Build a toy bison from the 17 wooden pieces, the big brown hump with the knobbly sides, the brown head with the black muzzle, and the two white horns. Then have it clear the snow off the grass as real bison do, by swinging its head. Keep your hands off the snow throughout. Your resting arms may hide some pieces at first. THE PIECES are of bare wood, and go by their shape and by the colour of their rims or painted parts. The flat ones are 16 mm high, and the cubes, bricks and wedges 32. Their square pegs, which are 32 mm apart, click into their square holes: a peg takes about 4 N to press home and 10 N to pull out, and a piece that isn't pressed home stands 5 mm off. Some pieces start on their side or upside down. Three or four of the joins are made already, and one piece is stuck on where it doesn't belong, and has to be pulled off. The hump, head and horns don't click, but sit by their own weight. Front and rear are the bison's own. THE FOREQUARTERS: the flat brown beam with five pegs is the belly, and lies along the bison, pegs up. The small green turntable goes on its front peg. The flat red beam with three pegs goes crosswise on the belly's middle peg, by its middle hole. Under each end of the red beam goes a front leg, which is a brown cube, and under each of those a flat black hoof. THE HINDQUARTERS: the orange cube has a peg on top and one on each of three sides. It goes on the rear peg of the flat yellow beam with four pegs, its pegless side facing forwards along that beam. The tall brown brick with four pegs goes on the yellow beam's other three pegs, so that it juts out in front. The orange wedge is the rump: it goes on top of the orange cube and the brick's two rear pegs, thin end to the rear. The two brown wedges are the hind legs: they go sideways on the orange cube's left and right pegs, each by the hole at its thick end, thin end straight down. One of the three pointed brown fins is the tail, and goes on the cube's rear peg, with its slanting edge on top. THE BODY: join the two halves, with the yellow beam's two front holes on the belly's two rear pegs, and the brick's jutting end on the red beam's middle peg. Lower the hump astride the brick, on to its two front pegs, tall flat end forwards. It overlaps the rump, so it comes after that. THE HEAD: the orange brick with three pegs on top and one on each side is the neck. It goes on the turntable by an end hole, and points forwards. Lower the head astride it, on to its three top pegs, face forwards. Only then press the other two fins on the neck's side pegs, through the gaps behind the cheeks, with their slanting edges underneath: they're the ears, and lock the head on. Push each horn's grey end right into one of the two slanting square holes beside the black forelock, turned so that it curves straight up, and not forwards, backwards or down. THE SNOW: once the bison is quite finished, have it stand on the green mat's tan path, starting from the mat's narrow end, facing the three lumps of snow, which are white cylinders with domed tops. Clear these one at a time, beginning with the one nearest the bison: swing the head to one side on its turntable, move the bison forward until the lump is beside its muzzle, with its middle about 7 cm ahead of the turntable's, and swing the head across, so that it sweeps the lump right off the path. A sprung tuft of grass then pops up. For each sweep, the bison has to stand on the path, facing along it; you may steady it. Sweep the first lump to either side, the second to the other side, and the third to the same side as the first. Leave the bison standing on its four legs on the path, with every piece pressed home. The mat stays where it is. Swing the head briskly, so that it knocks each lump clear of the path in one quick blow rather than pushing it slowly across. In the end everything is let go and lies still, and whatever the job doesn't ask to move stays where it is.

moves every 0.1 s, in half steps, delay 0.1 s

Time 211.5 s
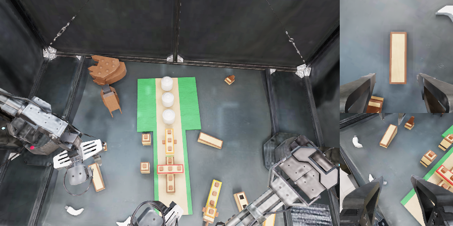C564 R486685261437558552564502577047 L440702292513597480590497542059

L500528493502500508500
L499546490502502508500
L495556490502502508500
L490556489502502508500
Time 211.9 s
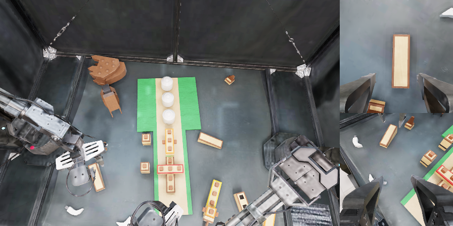C564 R486685261437558552564502577047 L442704291514597479590496543059

L487550490504504509500
L485538493504504509500
L484536495503504511500
L484538495503502511500
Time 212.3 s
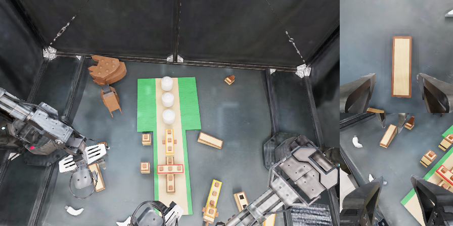C564 R486685261437558552564502577047 L443709290515597479590495543059

L486538496504502509500
L486538496504502509500
L484538495504504509500
L484536495504504509500
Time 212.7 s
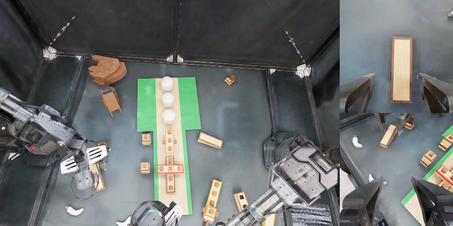C564 R486685261437558552564502577047 L443712289515597479590496543059

L483530497503504511500
L482524498503502511500
L484522499504502509500
L483522501504502509500
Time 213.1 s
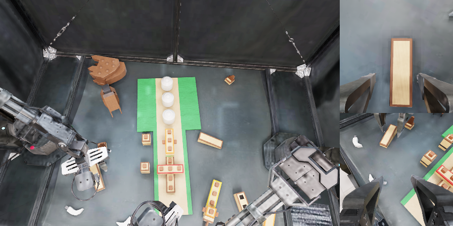C564 R486685261437558552564502577047 L443713289515597478590496543059

L483522501504502509500
L484522499504502509500
L484522499504502509500
L484522499504502509500
L483522501504502509500
L484522499504502509500
L484522499503502511500
L482522498503502511500
L484520499504502509500
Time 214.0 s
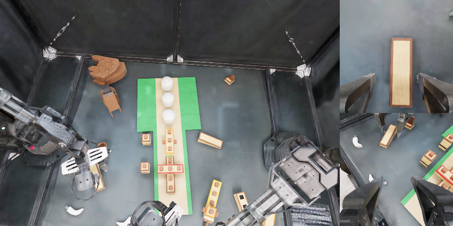C564 R486685261437558552564502577047 L443713289515597478590496543059

L483520501505502510500
L483520501505502510500
L484520499504502509500
L482524498504502512500
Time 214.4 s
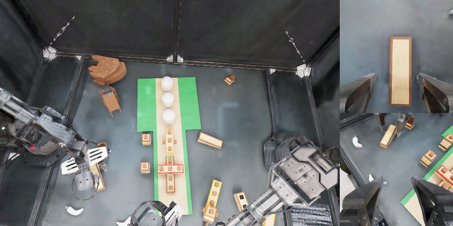C564 R486685261437558552564502577047 L442713289514597479590496542059

L478528498505502515500
L475532499505504515500
L475532499505504515500
L477528500506502513500
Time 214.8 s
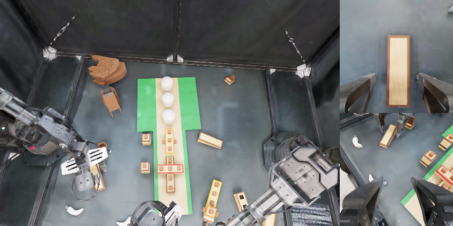C564 R486685261437558552564502577047 L441715289512597480591498542059

L479524499504502512500
L481522500503502511500
L481522500503502511500
L481522500504502509500
